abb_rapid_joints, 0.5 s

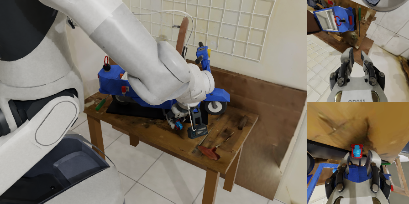R joints -59 -53 27 -62 112 40 -24, 407 -176 23, 11 41 -91, -97 26 0, 47. L joints 1 6 29 -125 130 -35 32, 271 298 312, 15 -41 -90, -55 72 -42, 20. Camera -219 -780 684, 54 64 -55, 76 -65 0
T_ROB_R: MoveAbsJ [-59.5,-53.2,26.7,-61.7,111.8,40.0,-23.6], vmax, fine, tool0;
T_ROB_R: g_MoveTo 46.8;
T_ROB_L: MoveAbsJ [0.5,6.4,29.1,-125.4,130.4,-34.9,32.2], vmax, fine, tool0;
T_ROB_L: g_MoveTo 20.3;

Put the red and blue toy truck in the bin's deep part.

T_ROB_R: MoveAbsJ [-57.3,-53.7,22.4,-59.4,113.0,38.7,-21.4], vmax, fine, tool0;
T_ROB_R: g_MoveTo 48.3;
T_ROB_L: g_MoveTo 20.2;
